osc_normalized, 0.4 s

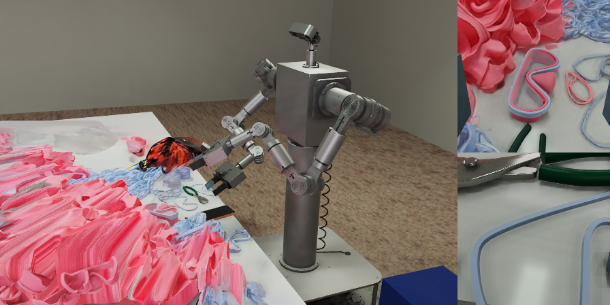R 374 -174 21, 86 14 -50, 15 -99 0, 69. L 514 73 258, 73 -44 -53, -52 -86 -1, 59. Camera 938 1617 883, -32 -88 -34, -94 34 0

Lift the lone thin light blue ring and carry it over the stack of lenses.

[0.002, 0.006, -0.005, -0.004, -0.008, 0.006, -0.55, 0.000, 0.000, 0.000, 0.000, 0.000, 0.000, -0.47]
